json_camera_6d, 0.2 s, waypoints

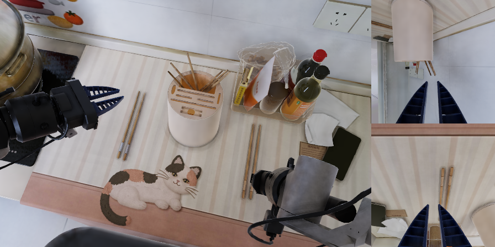R 221 154 777, 5 14 99, -98 -20 8, 17. L -164 -69 696, 76 -29 58, -54 -78 32, 17. Camera 875, 0 -38 -93
{"right": {"position": [0.221, 0.154, 0.777], "rotation": [-0.208, 0.970, -0.125, -0.977, -0.199, 0.082], "gripper": 0.017}, "left": {"position": [-0.164, -0.069, 0.696], "rotation": [-0.354, 0.554, 0.753, -0.541, -0.779, 0.318], "gripper": 0.017}}

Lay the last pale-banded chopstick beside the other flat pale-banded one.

{"done": true}
